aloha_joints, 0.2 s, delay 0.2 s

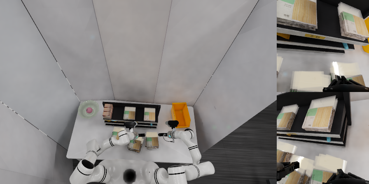R joints 13 86 -98 -94 -109 -72 186, 350 -209 136, 27 44 -85, 24 -89 -39, 0. L joints -44 -121 122 96 155 78 -248, 340 -63 132, 34 -39 -85, -7 -92 39, 0. Camera -99 -35 1416, 56 2 -83, 5 -100 1
[-0.776, -2.113, 2.132, 1.669, 2.698, 1.367, -4.334, 0.00, 0.229, 1.506, -1.705, -1.649, -1.898, -1.255, 3.240, 0.00]

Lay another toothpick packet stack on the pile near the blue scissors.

[-0.713, -2.154, 2.338, 1.740, 2.827, 1.351, -4.524, 0.00, 0.042, 1.515, -1.709, -1.742, -1.903, -1.217, 3.165, 0.00]
